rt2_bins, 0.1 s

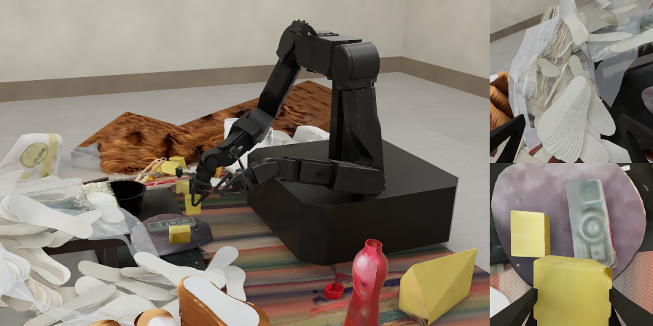R 437 -143 128, 39 -5 -92, -15 -99 -1, 56. L 448 219 311, 94 -1 -33, -11 -95 -29, 99. Camera 909 1684 962, -32 -88 -34, -94 35 0

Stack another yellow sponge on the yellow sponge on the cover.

0 129 130 128 128 128 128 143 128 128 128 128 128 128 1
